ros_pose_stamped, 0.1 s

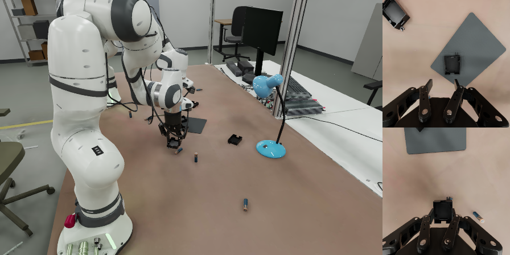R 300 -165 64, 0 0 -100, 84 -55 0, 52. L 366 144 63, -14 0 -99, 12 -99 -2, 65. Camera 125 -1041 694, 24 82 -53, 96 -28 0
right_pose: {position: {x: 0.2998, y: -0.1655, z: 0.0640}, orientation: {x: -0.880, y: -0.475, z: -0.002, w: 0.001}}
right_gripper: {position: 0.0522}
left_pose: {position: {x: 0.3664, y: 0.1441, z: 0.0632}, orientation: {x: -0.996, y: -0.063, z: 0.069, w: 0.006}}
left_gripper: {position: 0.0653}

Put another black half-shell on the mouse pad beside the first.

right_pose: {position: {x: 0.3436, y: -0.1108, z: 0.0643}, orientation: {x: -0.925, y: -0.380, z: 0.001, w: -0.002}}
right_gripper: {position: 0.0119}
left_pose: {position: {x: 0.3079, y: 0.1760, z: 0.0655}, orientation: {x: -0.987, y: -0.044, z: 0.156, w: 0.006}}
left_gripper: {position: 0.0360}
